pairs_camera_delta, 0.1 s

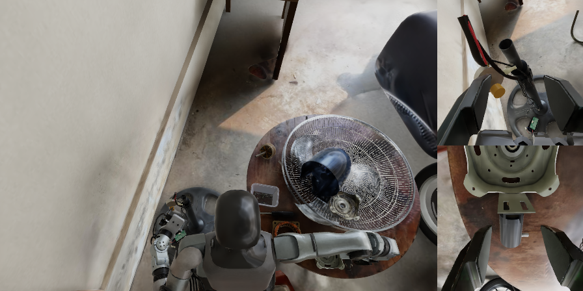R 511 406 993, 0 42 91, 4 -91 42, 51. L -168 283 1088, 28 -50 82, 80 59 8, 55. Camera 1149, -2 -46 -89

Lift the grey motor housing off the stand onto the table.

R: position x=+12 y=-2 z=-37 rotation rx=-2.4 ry=+2.6 rz=-1.0 grip=+1 | L: position x=+0 y=+0 z=+0 grip=+1
